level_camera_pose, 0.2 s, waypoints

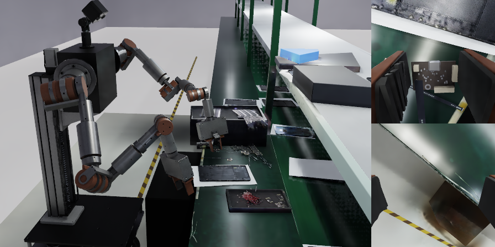R -4 754 1330, 30 95 -4, 53 -20 -82, 72. L 152 783 1787, 20 96 -18, -93 13 -34, 36. Camera 872, 0 34 94, 100 0 0
R499689582530595496553480418072 L538696697520596482407513466036

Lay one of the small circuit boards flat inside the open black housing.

R499688583 L534696691520596481403522509030
